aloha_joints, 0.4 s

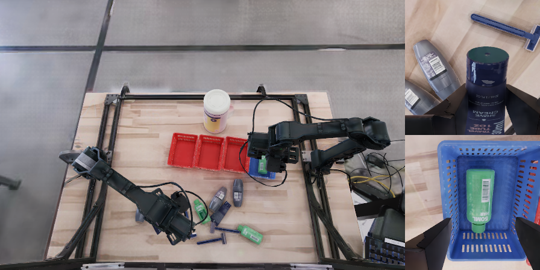R joints -4 79 55 -67 0 -85, 22 -250 106, 1 0 -100, 16 99 0, 56. L joints -32 117 103 -76 0 -66, -214 135 124, 0 0 -100, -83 -56 0, 29. Camera -302 3 1050, 41 1 -91, 0 -100 -1
[-0.559, 2.042, 1.791, -1.326, 0.006, -1.152, 0.36, -0.076, 1.377, 0.956, -1.167, 0.008, -1.491, 0.71]

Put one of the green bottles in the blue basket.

[-0.560, 2.042, 1.791, -1.326, 0.006, -1.152, 0.22, 0.109, 1.530, 1.108, -1.165, 0.006, -1.574, 0.72]
